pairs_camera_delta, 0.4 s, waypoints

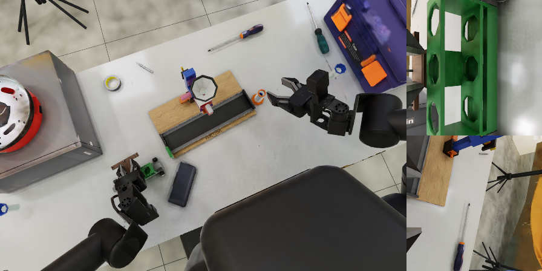R 236 -151 743, -57 -51 64, 74 -66 13, 61. L -261 107 803, -36 -49 79, -87 49 -10, 32. Camera 893, 0 -19 -98

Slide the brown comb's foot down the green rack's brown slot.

R: position x=+0 y=+0 z=+0 grip=-1 | L: position x=-1 y=+3 z=+3 rotation rx=-0.4 ry=+0.1 rz=-0.4 grip=+16
